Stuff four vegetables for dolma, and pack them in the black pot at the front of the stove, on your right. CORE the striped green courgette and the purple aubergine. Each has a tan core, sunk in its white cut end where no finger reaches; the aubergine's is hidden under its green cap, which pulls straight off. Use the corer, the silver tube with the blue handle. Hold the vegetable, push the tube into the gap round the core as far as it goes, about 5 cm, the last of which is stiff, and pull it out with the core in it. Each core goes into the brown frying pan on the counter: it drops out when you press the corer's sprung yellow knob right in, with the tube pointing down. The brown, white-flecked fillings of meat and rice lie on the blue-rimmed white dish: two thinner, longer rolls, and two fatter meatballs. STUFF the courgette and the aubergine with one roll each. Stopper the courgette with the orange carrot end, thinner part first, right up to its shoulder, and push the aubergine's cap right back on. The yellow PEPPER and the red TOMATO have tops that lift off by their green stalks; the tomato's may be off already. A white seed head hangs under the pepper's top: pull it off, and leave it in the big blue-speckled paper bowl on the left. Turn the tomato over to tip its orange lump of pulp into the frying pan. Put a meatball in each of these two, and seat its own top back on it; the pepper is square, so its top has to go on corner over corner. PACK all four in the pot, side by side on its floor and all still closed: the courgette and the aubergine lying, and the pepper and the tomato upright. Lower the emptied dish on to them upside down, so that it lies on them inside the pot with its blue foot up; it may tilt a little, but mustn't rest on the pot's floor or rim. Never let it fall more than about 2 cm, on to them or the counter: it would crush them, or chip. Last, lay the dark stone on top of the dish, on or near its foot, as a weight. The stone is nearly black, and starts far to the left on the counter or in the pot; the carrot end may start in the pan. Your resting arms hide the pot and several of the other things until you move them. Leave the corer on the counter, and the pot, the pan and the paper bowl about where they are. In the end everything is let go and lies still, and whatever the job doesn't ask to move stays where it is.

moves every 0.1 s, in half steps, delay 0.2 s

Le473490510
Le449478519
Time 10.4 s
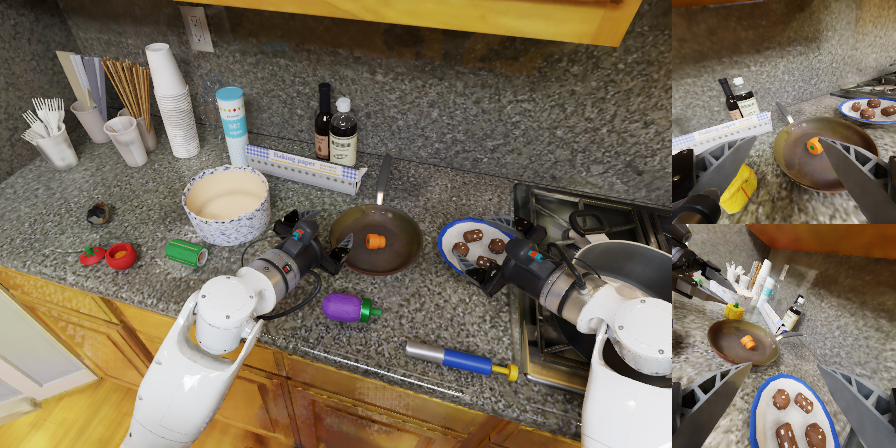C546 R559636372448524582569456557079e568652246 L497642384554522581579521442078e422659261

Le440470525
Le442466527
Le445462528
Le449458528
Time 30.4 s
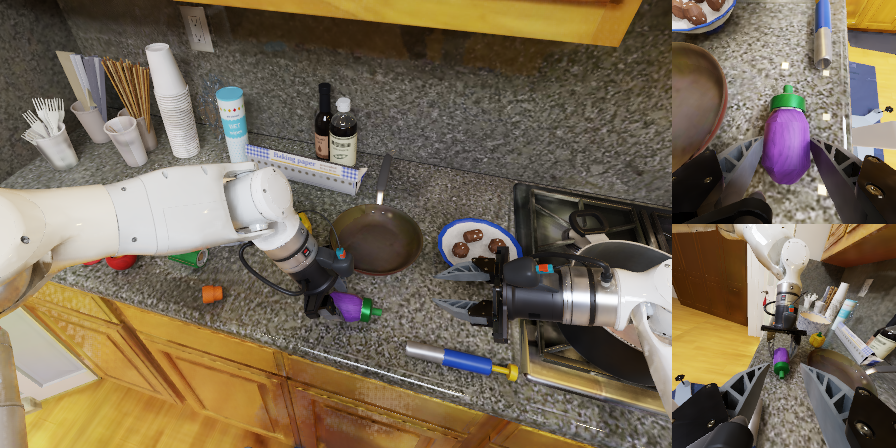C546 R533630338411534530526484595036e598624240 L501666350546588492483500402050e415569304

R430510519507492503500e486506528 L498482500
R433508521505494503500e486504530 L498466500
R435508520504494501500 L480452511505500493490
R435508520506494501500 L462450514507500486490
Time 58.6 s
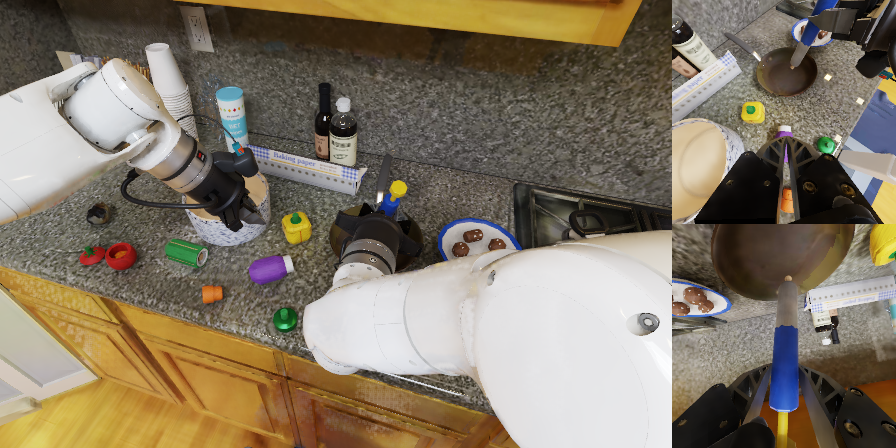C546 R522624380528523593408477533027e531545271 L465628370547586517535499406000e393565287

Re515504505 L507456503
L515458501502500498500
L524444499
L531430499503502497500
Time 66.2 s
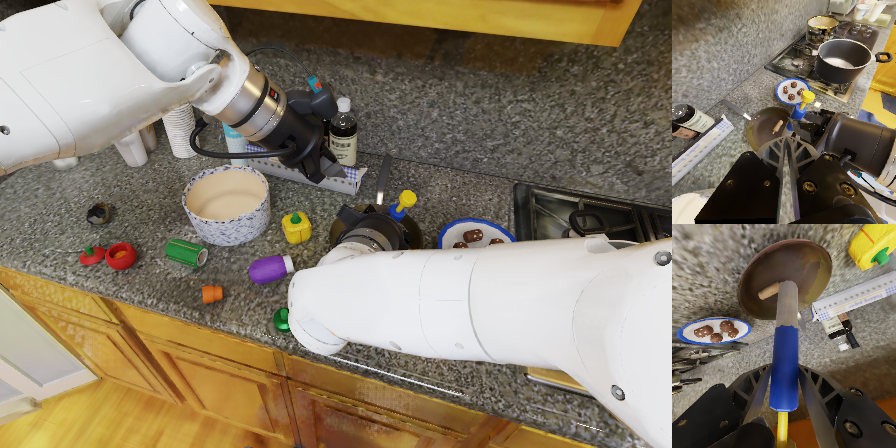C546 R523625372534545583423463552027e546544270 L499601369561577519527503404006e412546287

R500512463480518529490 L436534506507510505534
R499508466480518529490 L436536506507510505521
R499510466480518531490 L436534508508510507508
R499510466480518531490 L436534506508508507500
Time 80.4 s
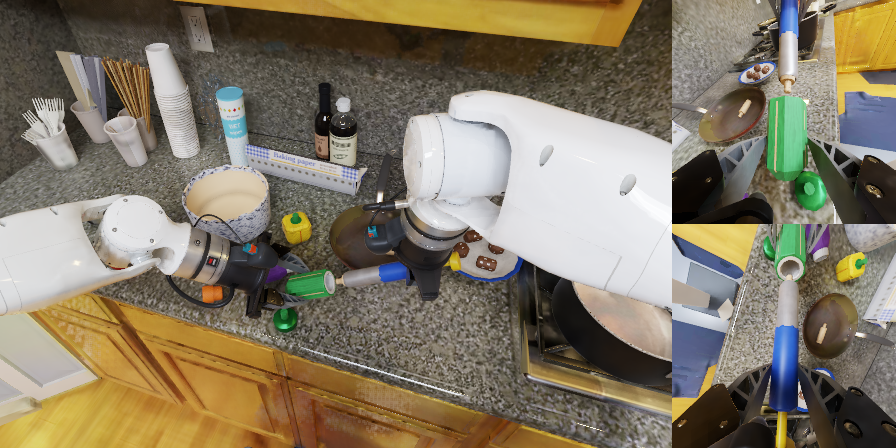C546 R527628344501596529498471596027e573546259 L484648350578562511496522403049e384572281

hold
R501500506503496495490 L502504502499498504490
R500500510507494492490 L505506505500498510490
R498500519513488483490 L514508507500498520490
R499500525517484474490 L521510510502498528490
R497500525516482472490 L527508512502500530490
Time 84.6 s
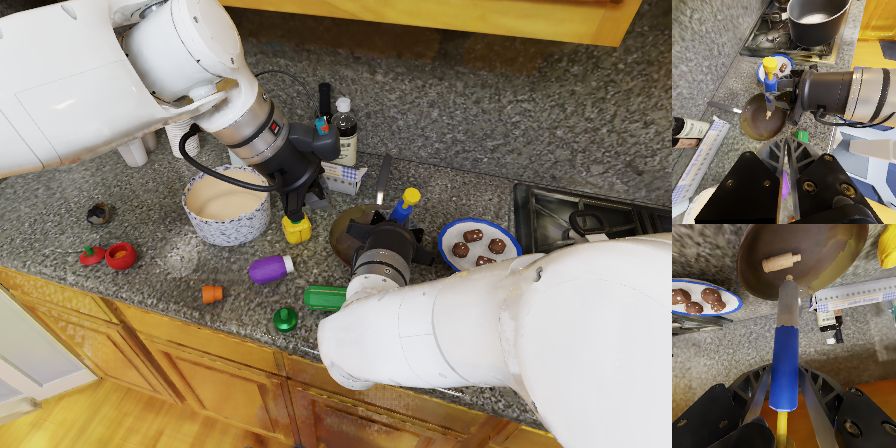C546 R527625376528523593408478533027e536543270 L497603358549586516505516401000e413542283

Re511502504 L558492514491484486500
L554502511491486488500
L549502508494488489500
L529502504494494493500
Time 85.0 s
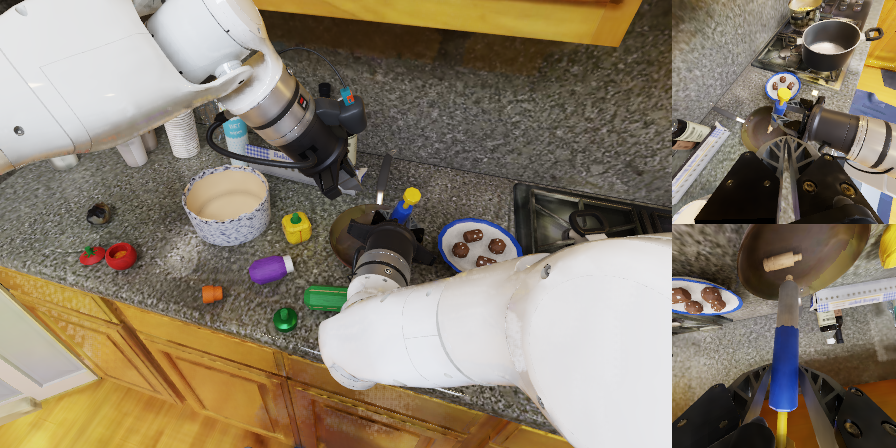C546 R527625376528523593408478533027e537544271 L507600361555582517517509402000e417542286

L525502503495496495500
L528502504494492493500
L527502502497494495500
L520502500497496495500e512494499
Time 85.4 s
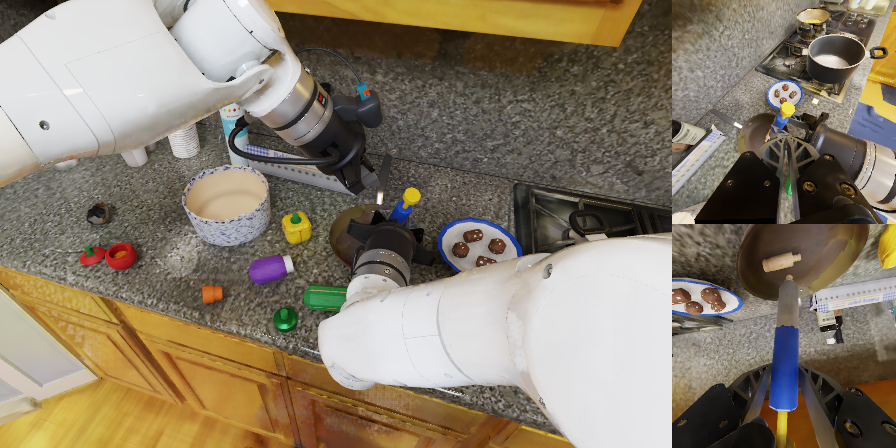C546 R527625376528523593408478533027e537544271 L513600363558579518524505403000e420543288

L518502500497496495500e514492497
L511504506
L513504501498498498500
L515502501497496497500
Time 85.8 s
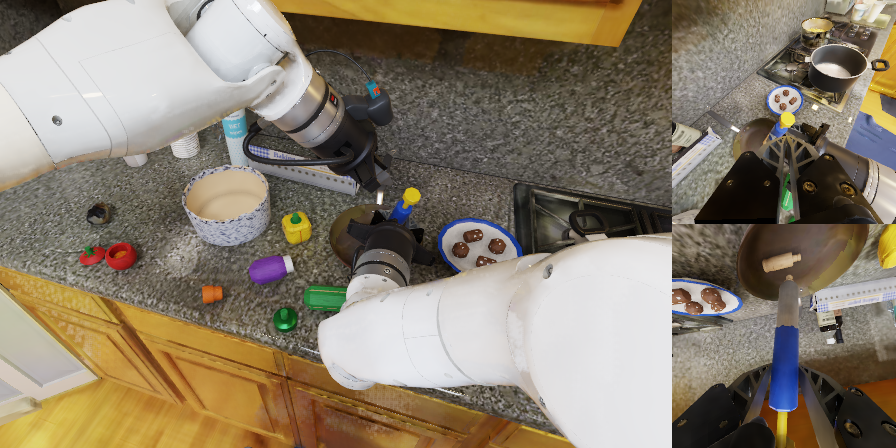C546 R527625376528523593408478533027e537544271 L517600363560578519528502404000e422543289

L515502501497496497500
L512502497
L507502496
L504502499
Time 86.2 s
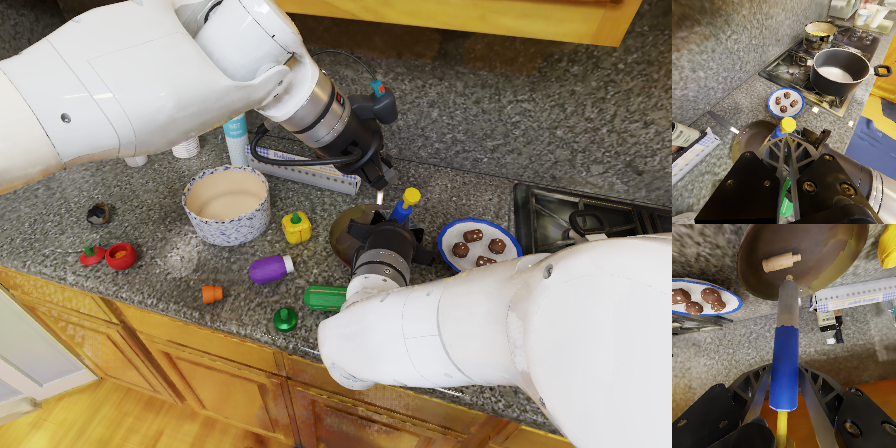C546 R527625376528523593408478533027e537544271 L520600364561577520530500405000e423543289

L503502497
L503502497
L503502497
L503502497
L503502497
L503502497
L503500497
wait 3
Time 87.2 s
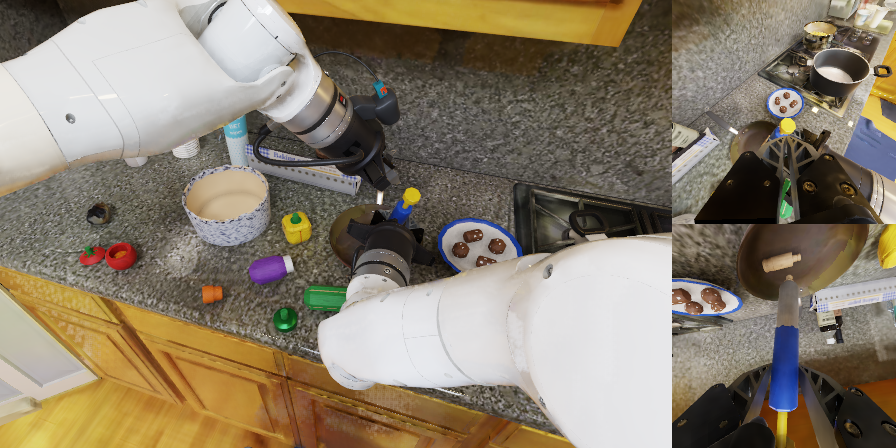C546 R527625376528523593408478533027e537544271 L520600364561577519530500405000e424544290

hold
L510510500
L519520502
L530530506
L534534507
L521522504
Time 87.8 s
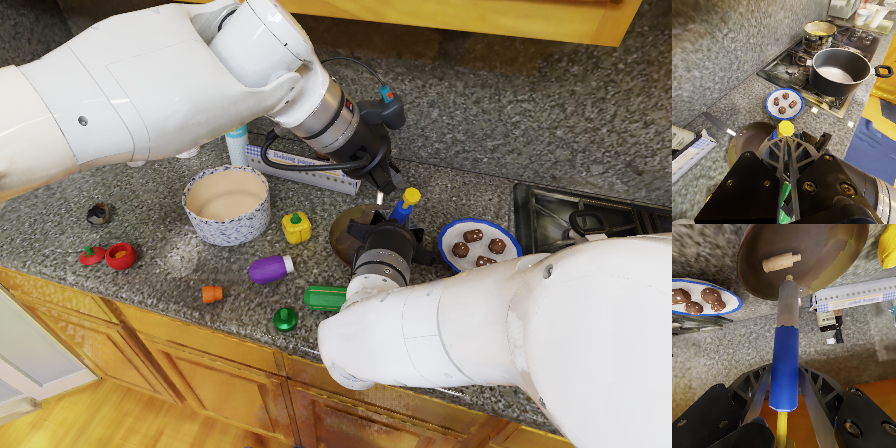C546 R527625376528523593408478533027e537544271 L523603364561577519530500405000e425544291

L506522507
L503526512
L500524508
L495522507
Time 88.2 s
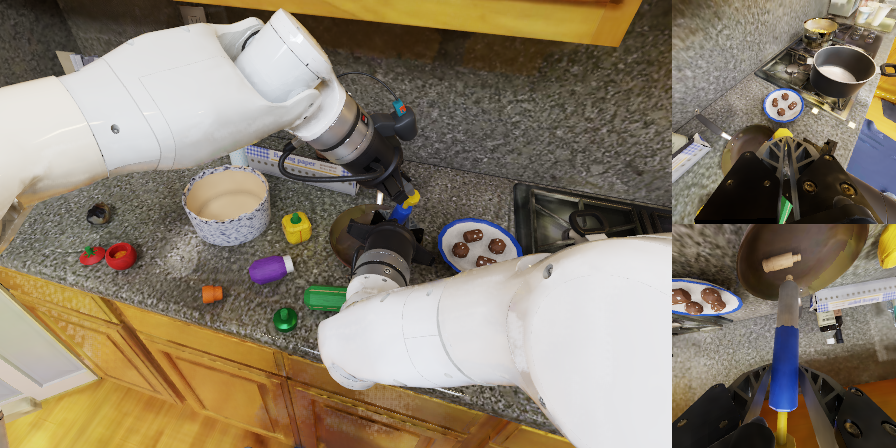C546 R527625375528523593408478533027e537544271 L527608366562576519530500405000e428546293

L494522510
L492524508
L493518506
L495516505
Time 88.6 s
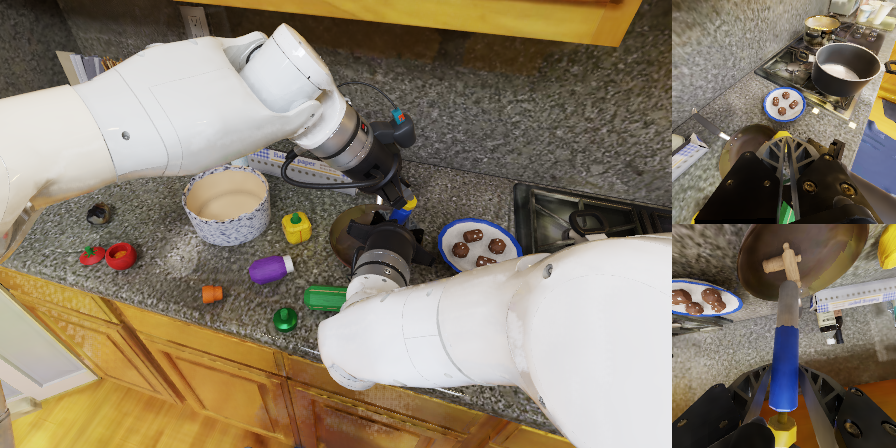C546 R527625375528523593408478533027e537544271 L527611367562576519530500405000e428547295

L493518506
L493518506
L493516506
L493516506
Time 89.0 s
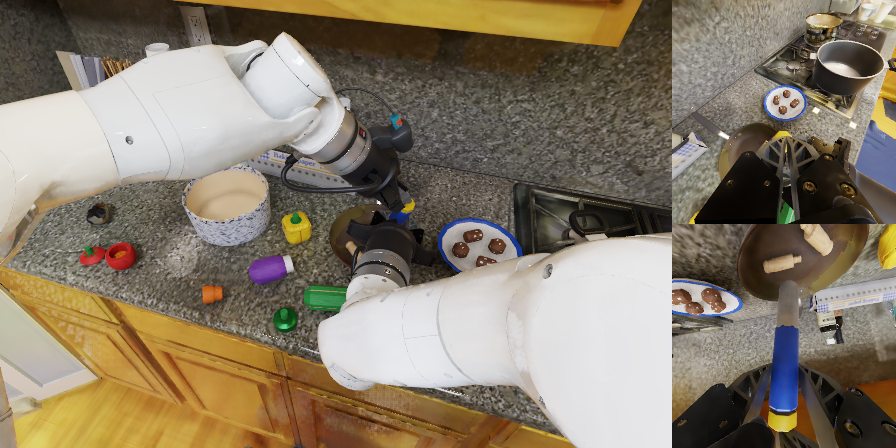C546 R527625375528523593408478533027e537544271 L527614367562576519530500405000e428548295

L491516506
L491516506
L491514504
L491514504
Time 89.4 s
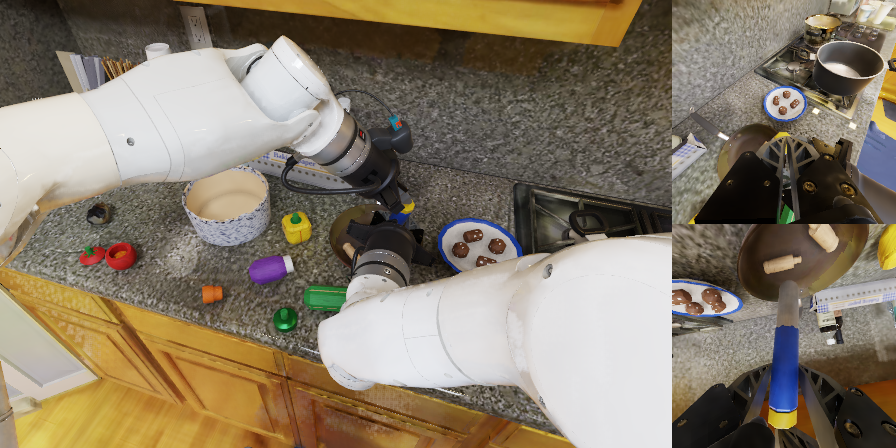C546 R527625375528523593408478533027e537544271 L527614368562576519529500404000e428548295

L491514504
L491514504
L491514504
L491514504
L494496499
L494480493
L487460488
L482444485
R503504493495502505490 L459450490
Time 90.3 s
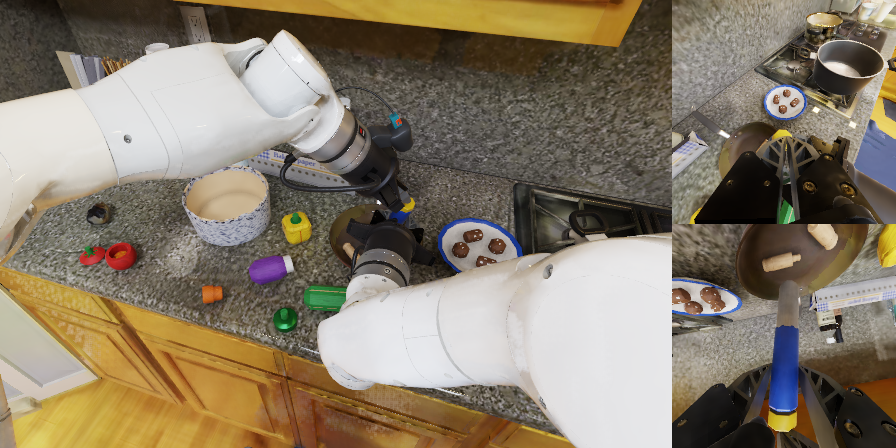C546 R527624376528523593408478533027e537544270 L526612367561577519530499405000e427547294

R504504489494504510490 L441462494
R509502477488510519490 L432472496
R512506469481514525490 L431474494
R514498468484516528490 L431478493500504500500
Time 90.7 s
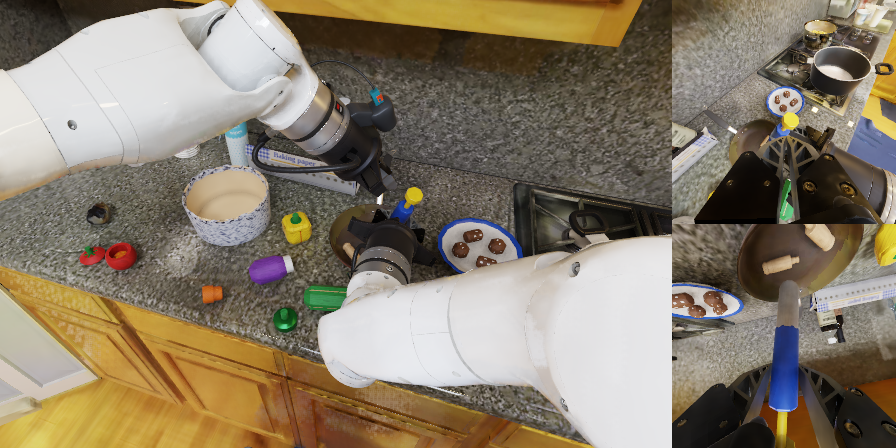C546 R528625373529530591411473537027e541542269 L516602364561577519530500405000e420544289

R513500466484516530490 L430482491500510498500
R513504464480514531490 L430490489500518500540
R513502464480514531490 L428498487500524500540
R513498466482516531490 L428502491502524500540
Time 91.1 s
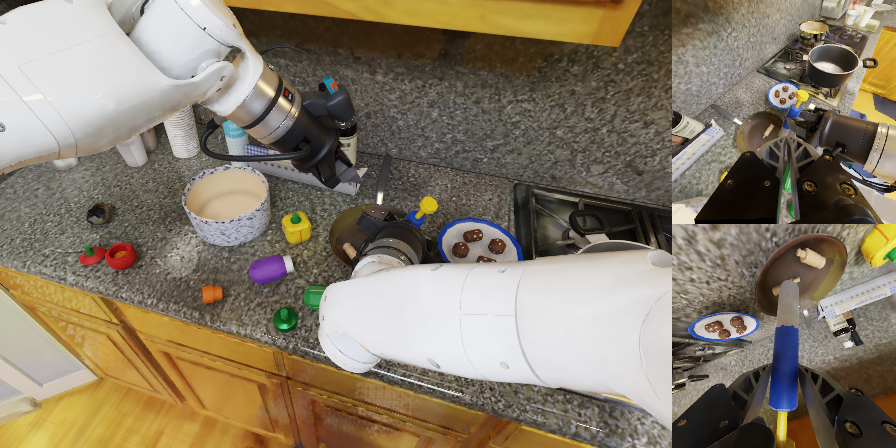C546 R530626368531545583421463550027e551540265 L504598362563577514523499403006e413544286

R513500466482516531490 L426508491502524500538
R514498468483516532490 L441528492500520500525
R514498468482516531490 L454552498498514500510
R512498469482516531490 L472568496498510500500
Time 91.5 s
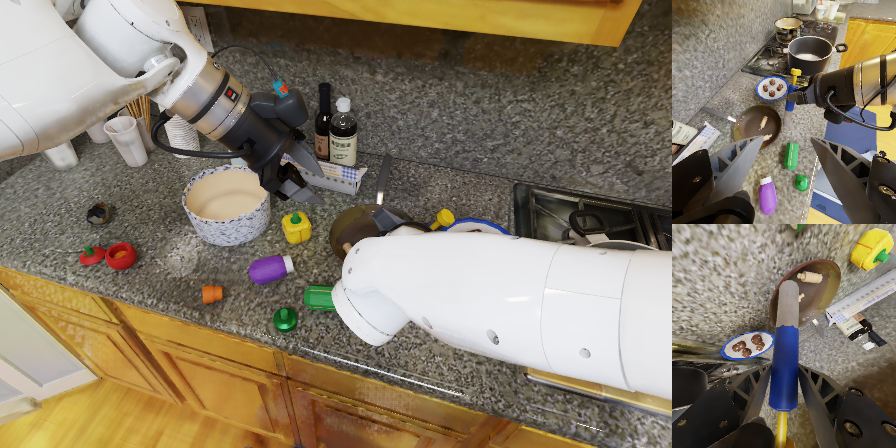C546 R534627359527565571439455565027e563540259 L489600359565576502503501400068e407548286

R510498469482516531490 L483574496
R512498469482516531490 L489578494498504500500
R512500469482516531490e551526483 L490578494
R512500469482516531490e551528483 L491578496498502502500
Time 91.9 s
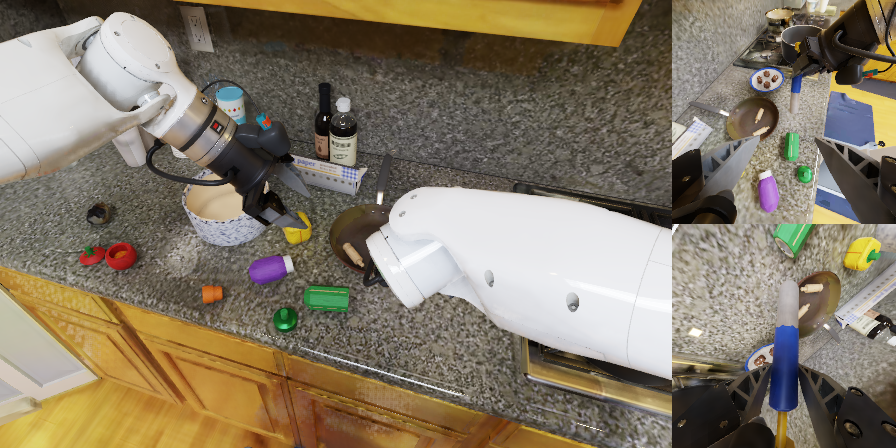C546 R536627353521577560455454576027e572542255 L485611359565576499498500400069e404552287

R509506465481516533490 L490576494500504502500
R511504465481516533490 L490576494
R511502467480514531490 L489576494498502500500
R512504469482514531490 L490570494498504500500
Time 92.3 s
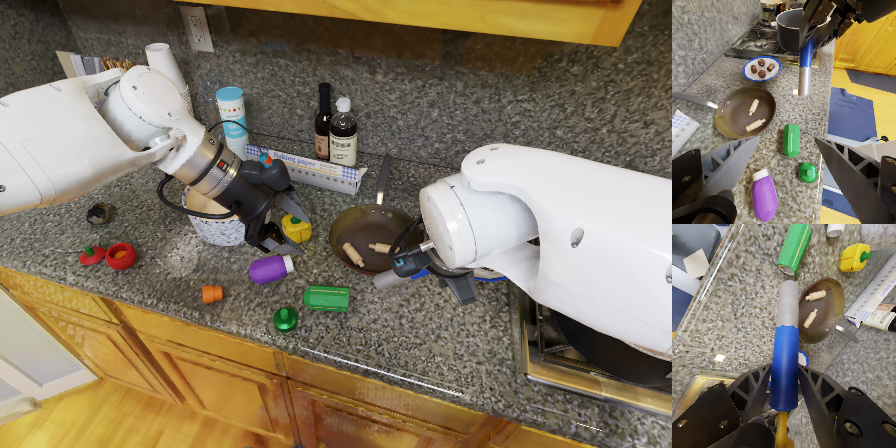C546 R539626346509588547474456586027e581546251 L484626358565576498496501400069e402556289

R510506469482516531490 L491566496
R511516465480516531490 L493560495
R509524467480516531490 L493558495498502500500
R511542465480516531490 L495550495
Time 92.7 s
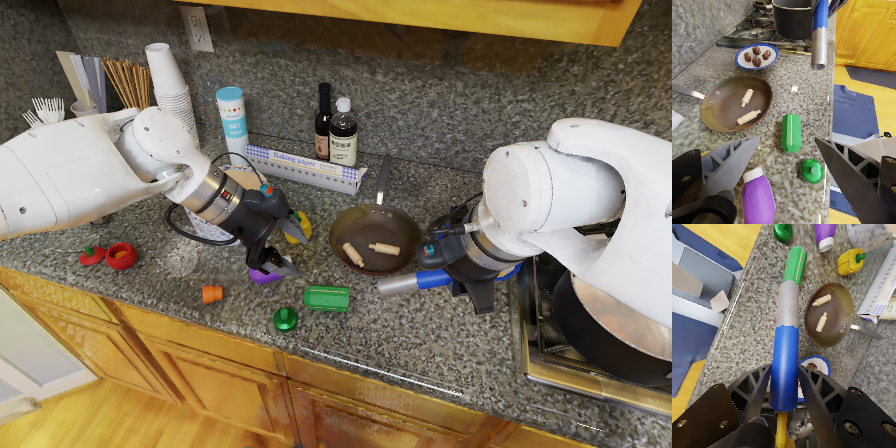C546 R541627339494594535493465593027e588551247 L482639358565576497494501400069e401561291

R511554465480514531490 L496548499
R511566467480514529490 L500538498
R510568471483512526490e535558492 L503536495
R508572470485512524490e533560491 L503524497
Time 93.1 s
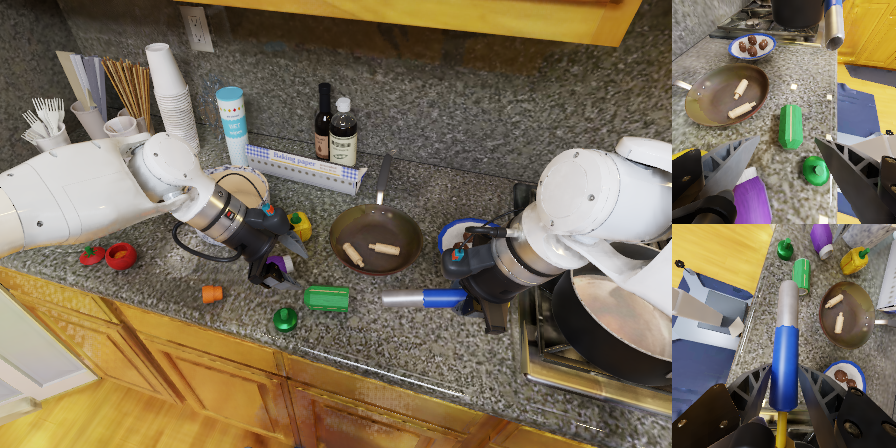C546 R543635333477594524509477597027e595559244 L482649358565576496493500400069e401564293

R506574470485512524490 L503518497
R500570471484508522490 L503512497
R502572473485508518490 L502508498
R504568479489508515490 L500504498
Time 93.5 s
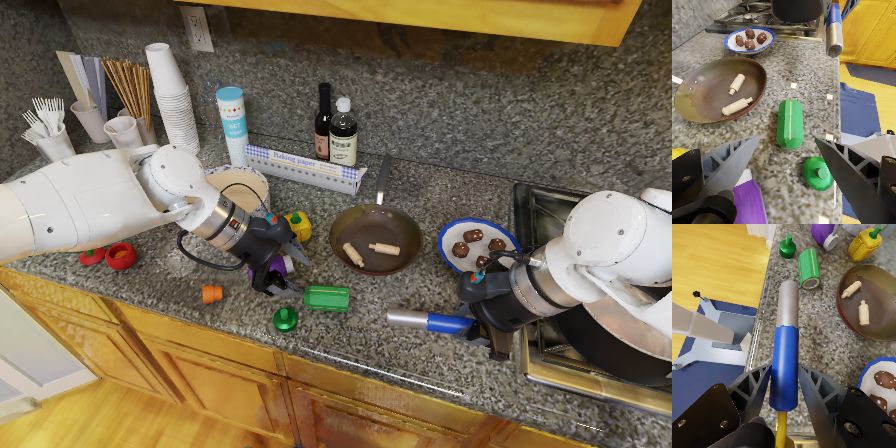C546 R545649327462591517521491597027e601570242 L483653357564576495493500400069e401565295

R502560481490506512490
R501546485492504510490
R498538490493502508490
R497532495e505524503
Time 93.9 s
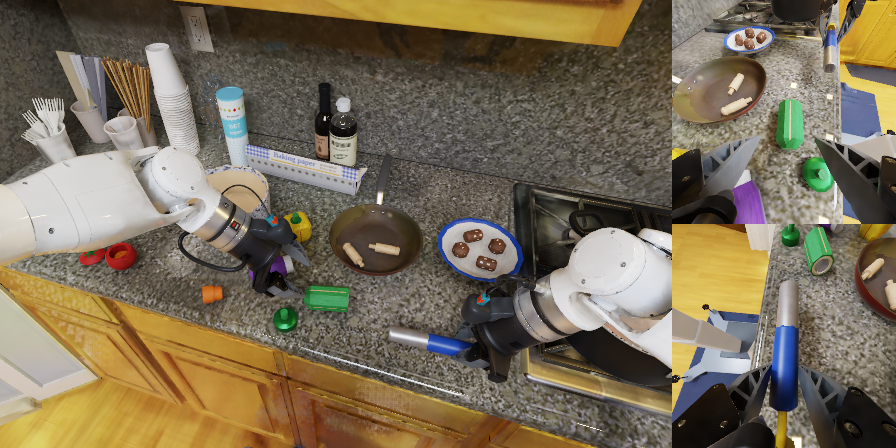C546 R547659325456589514525497597027e603575242 L483653357564576495493500400069e401566295

R495528495e504522501
R495522495
R497520497
R496512499
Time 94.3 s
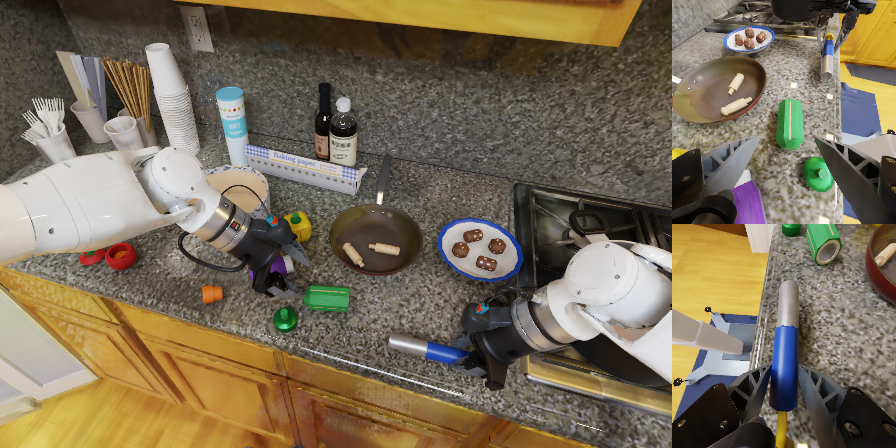C546 R547665324455588512526500597027e603579242 L483654357564576495493500400069e401566295

R495514497
R495516497
R497518495
R497512495
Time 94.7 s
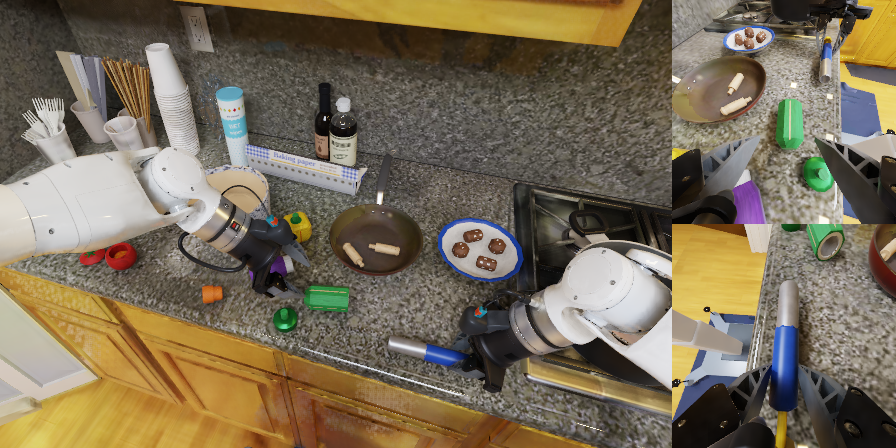C546 R547667324454588513526500596027e603579243 L483654357564576495493500400069e401566295

R497506497
R495504497
R495504497
R495504497
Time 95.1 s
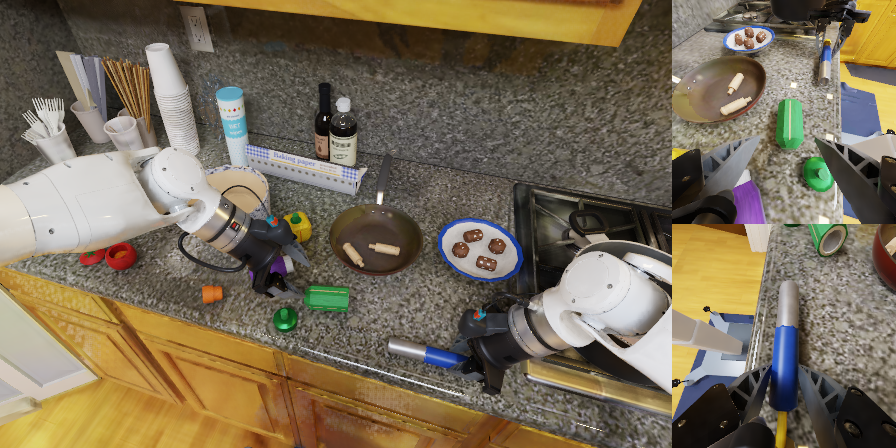C546 R547669324455588512526500596027e603580243 L483654357564576495493500400069e401566295

R495504497
R495504497
R495504497
R495504497
R497502497
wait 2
R498500498500500500520
R498500498500500500520
R498500498500500500516
hold
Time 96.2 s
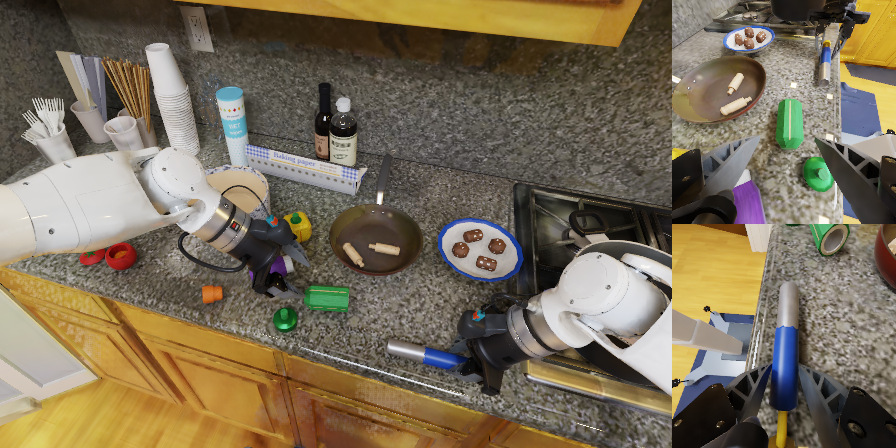C546 R546669324454588512526500597044e603580243 L483654357564576495493500400069e401566295

hold
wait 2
R503482497
R510464498
R521446510
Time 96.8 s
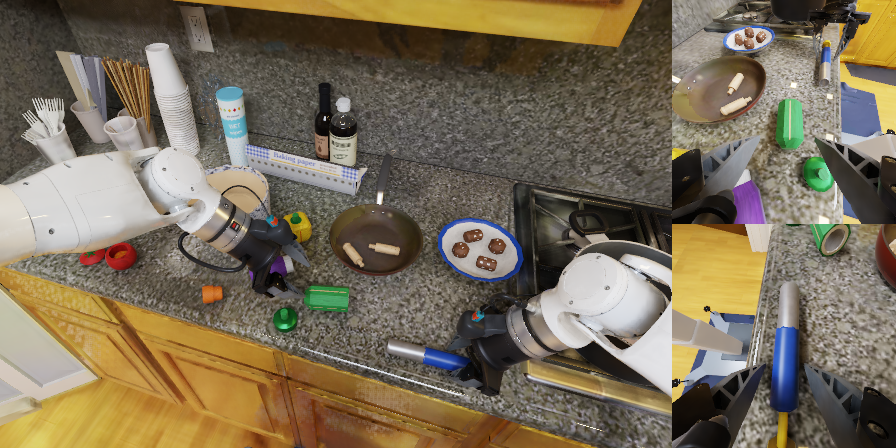C546 R546668323454588512526501597046e603579243 L483654357564576495493500400069e401566295

R527434521503502497500
R524446524505504497500
R528466537505504497491
R542478550505506493491
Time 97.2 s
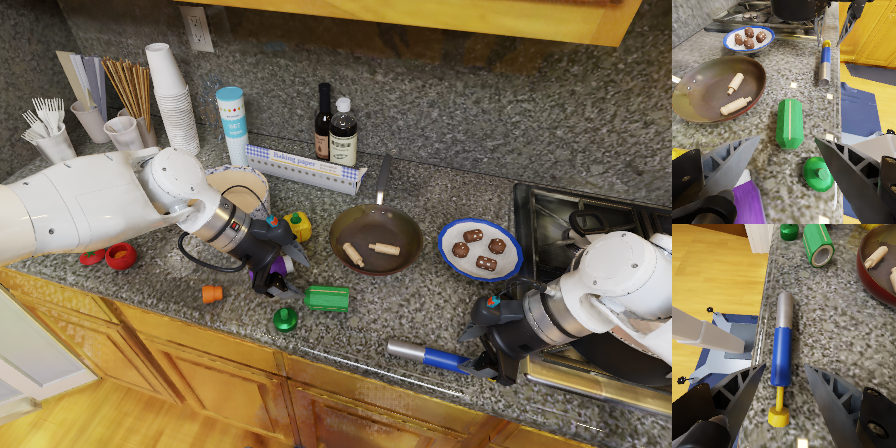C546 R550658325455588513527499596046e603577242 L483654357564576495493500400069e401566295

R544478560507506492495
R539480559507504492500e488502531
R544484560504506491500e487504536
R539490557503506493500
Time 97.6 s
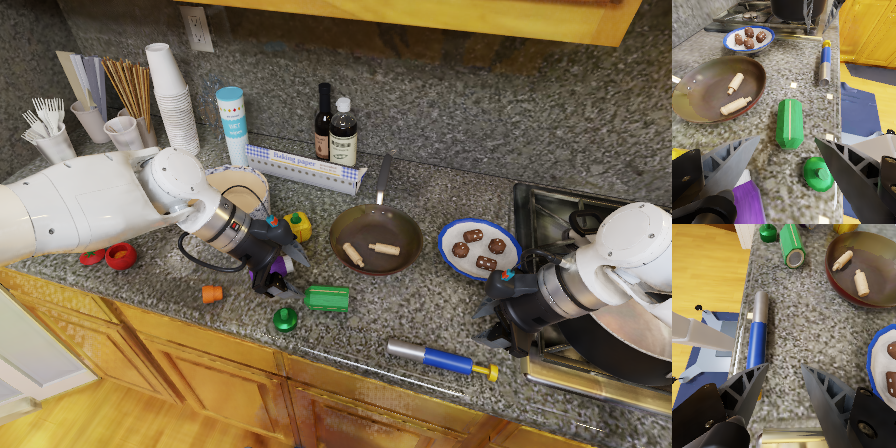C546 R558654335459590518531495595038e601575245 L483654357564576495493500400069e401566295

R539490559505506493500
R541488559505506493500
R541486559505506493500
R541486559504506491500
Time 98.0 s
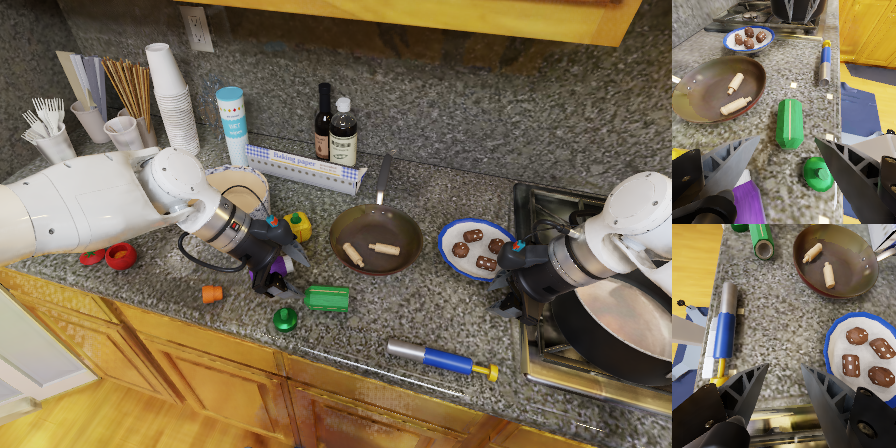C546 R567651347465591522535490593038e598575252 L483654357564576495493500400069e401566295

R539488559504504491500
R533490550503504493500
R530494543503504495500
R525494538503504495500
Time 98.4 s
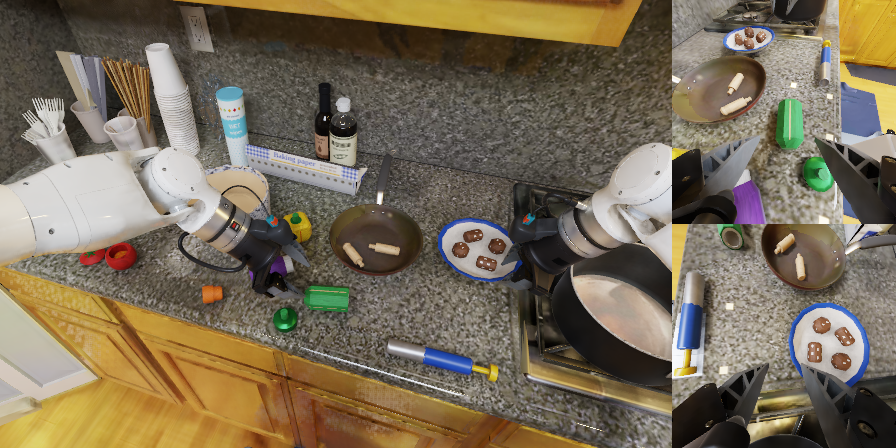C546 R576648360471592527538485591038e592575261 L483654357564576495493500400069e401566295

R515496523
R511498520502502498500
R515500521
R512502520502502498500
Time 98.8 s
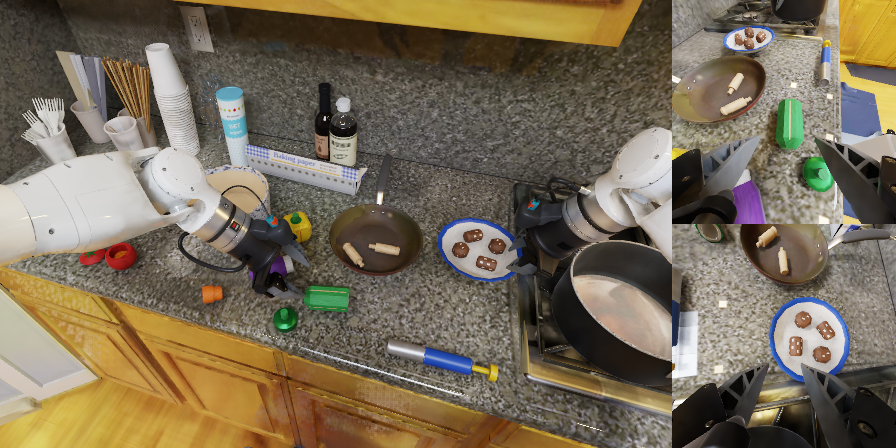C546 R580647365474592529540482590038e589575265 L483654357564576495493500400069e401566295

R507508515
R503512512
R502514510
R499514506
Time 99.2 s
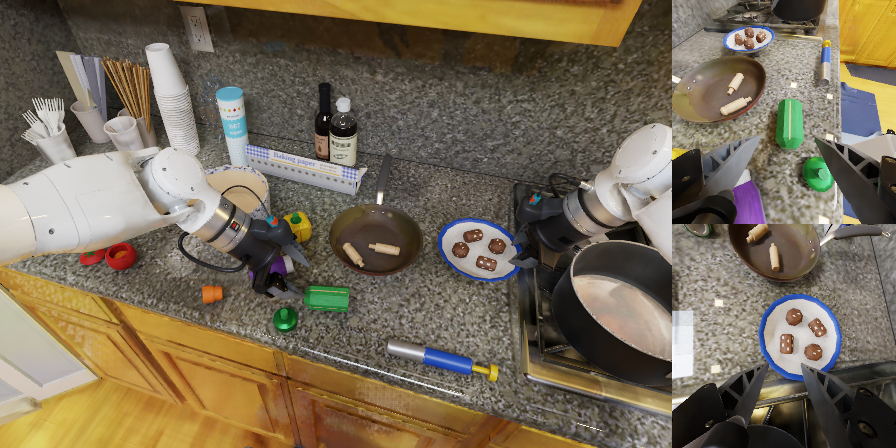C546 R582647368475592531540481590038e586577268 L483654357564576495493500400069e401566295

R499514504
R497514505
R497510503
R498504500
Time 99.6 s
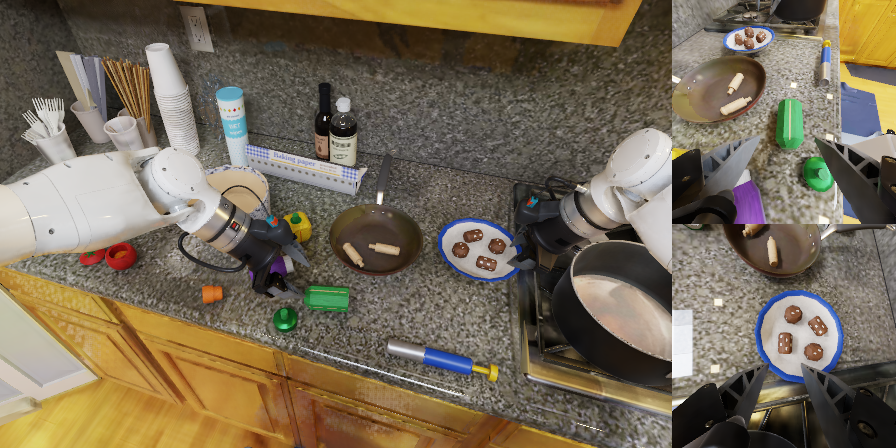C546 R582650370476592530540481590038e585578270 L483654357564576495493500400069e401566295

hold
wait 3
R495512505500500498500 L508512498500502500500
R490524510498500498500 L513524495
R486542513 L523538493
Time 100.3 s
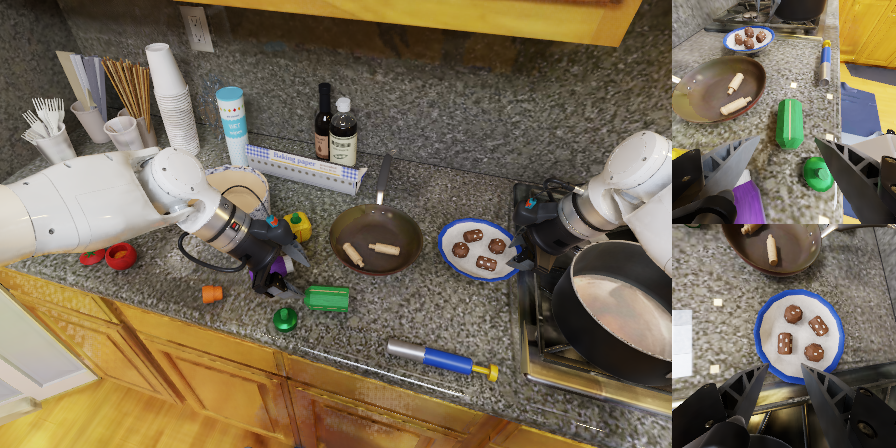C546 R582651370476592531540481589038e585579271 L483654357564576495493500400069e402566295

R485552516 L533546491
R486550513 L534542488
R488540511 L529532494
R492528510 L524522497
